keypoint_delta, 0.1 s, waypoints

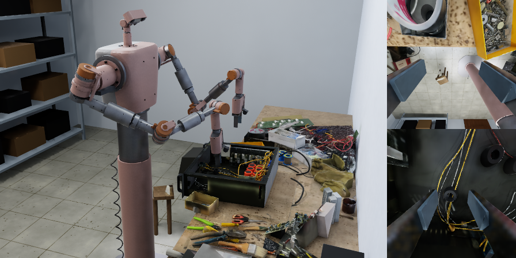R 123 818 1756, 9 100 -4, -18 -2 -98, 44. L 253 740 2124, -1 100 -2, -35 -2 -94, 78. Camera 879, 0 34 94, 100 0 0

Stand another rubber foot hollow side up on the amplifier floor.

R488500508499498510502500501 L500500500
